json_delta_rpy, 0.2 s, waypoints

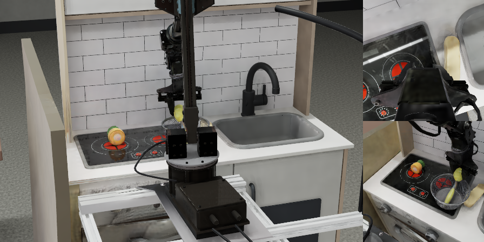R 312 -82 67, 21 -14 -97, -35 -93 6, 29. Camera -1036 367 577, 89 -30 -36, -32 -95 0

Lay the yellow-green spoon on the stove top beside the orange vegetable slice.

{"arm": {"position": {"x": 4.5, "y": -0.5, "z": 21.8}, "rotation": {"roll": 0.2, "pitch": 0.3, "yaw": -1.9}, "grip": 0.00}}
